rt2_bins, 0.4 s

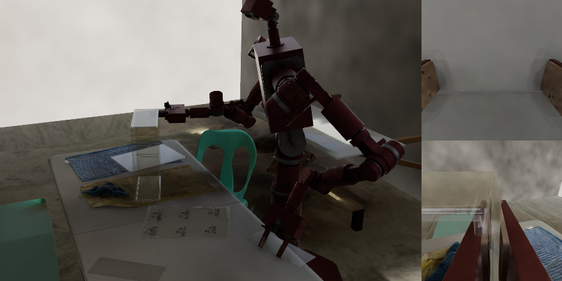R 582 -148 304, 100 10 -1, 10 -100 0, 3. L 116 467 17, 47 43 -77, 68 -73 0, 73. Base. Head 22 60. Camera 295 1954 951, 2 -94 -34, -100 -2 0

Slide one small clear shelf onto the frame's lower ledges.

0 128 128 128 128 128 128 255 125 124 137 125 130 128 0 128 128 128 128 128
